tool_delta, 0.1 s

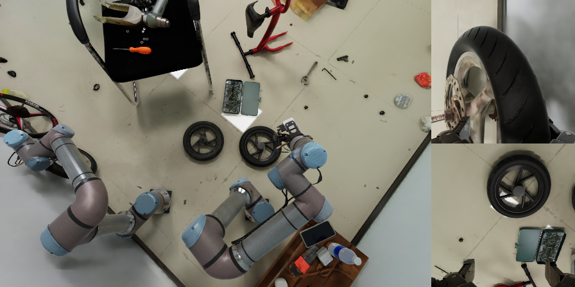R 291 910 238, 4 88 47, -100 0 8, 87. L -929 1090 134, -20 95 -23, -63 -31 -71, 88. Camera 1334, -4 98 21, 100 4 0

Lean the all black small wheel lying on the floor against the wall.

L500512486488500500500
